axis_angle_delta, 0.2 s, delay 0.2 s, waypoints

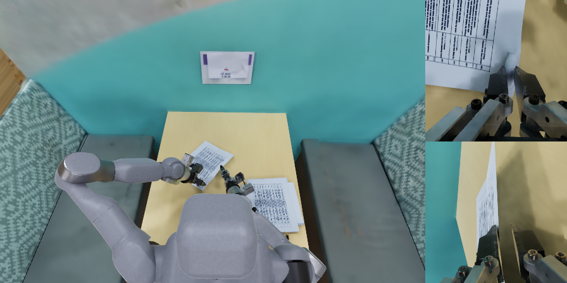R 522 -9 49, 86 31 -40, -29 -35 -89, 16. L 412 80 67, 18 -40 -90, -48 -83 28, 9. Camera -83 -5 1198, 56 4 -83, 4 -100 -2

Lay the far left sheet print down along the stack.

right position: 0.0 0.0 0.2; rotation: 0.54 0.67 -0.51 0.2; gripper: 0.0
left position: -0.2 0.0 0.0; rotation: -0.77 0.64 0.01 0.2; gripper: 0.0
